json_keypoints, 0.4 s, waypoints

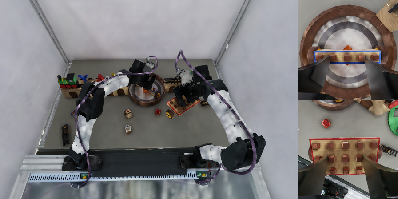R 270 -229 204, 48 31 -82, 57 -82 2, 78. L 470 -30 83, 53 -46 -71, -65 -76 2, 78. Camera -184 -23 902, 54 -2 -84, -2 -100 2
{"right": {"points": [212.4, -265.5, 302.7, 241.8, -188.3, 202.9, 297.4, -268.8, 204.9]}, "left": {"points": [406.9, 25.8, 168.3, 438.4, -67.0, 83.5, 501.8, 7.4, 82.0]}}

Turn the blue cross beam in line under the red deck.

{"right": {"points": [212.5, -265.5, 302.8, 253.3, -205.1, 203.3, 285.7, -252.0, 204.4]}, "left": {"points": [424.9, 42.2, 168.3, 429.8, -52.1, 83.4, 501.9, -10.8, 82.3]}}
